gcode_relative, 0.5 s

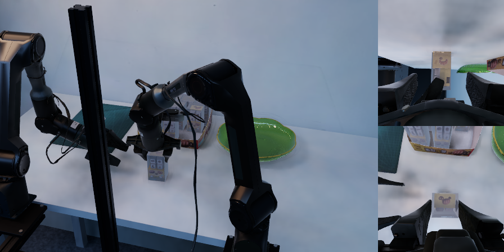R 247 3 74, 40 4 -91, 12 -99 1, 51. L 240 114 65, 7 -90 -43, 100 9 -3, 71. Camera -732 -358 803, 82 23 -52, 26 -96 0

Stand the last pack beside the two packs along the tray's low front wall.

T1 G91 G1 X42.4 Y-15.3 Z41.3 A-0.8 B-0.1 C-3.2 S41.1
T2 G91 G1 X-0.6 Y-0.1 Z0.0 A0.0 B0.0 C0.0 S71.5
